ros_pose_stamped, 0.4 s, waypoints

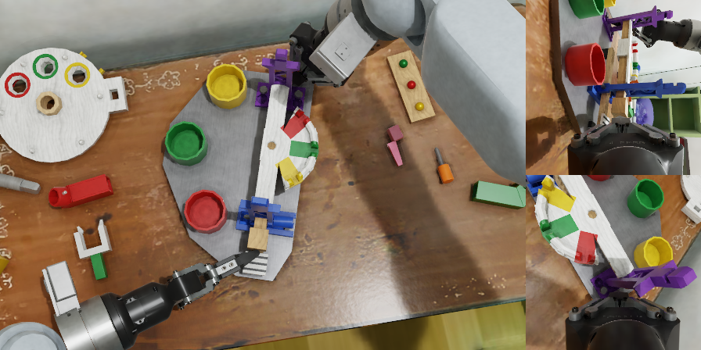R 642 -26 22, 2 38 -92, 61 73 31, 0. L 391 24 61, 44 -86 -25, 6 -25 97, 0. Camera 308 -7 864, 23 2 -97, 0 -100 -2
right_pose: {position: {x: 0.6416, y: -0.0259, z: 0.0215}, orientation: {x: -0.316, y: -0.928, z: -0.187, w: 0.052}}
right_gripper: {position: 0.0000}
left_pose: {position: {x: 0.3914, y: 0.0235, z: 0.0612}, orientation: {x: 0.774, y: 0.164, z: 0.163, w: 0.589}}
left_gripper: {position: 0.0000}

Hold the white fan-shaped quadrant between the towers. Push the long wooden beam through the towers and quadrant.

left_pose: {position: {x: 0.4016, y: 0.0241, z: 0.0615}, orientation: {x: 0.774, y: 0.164, z: 0.165, w: 0.589}}
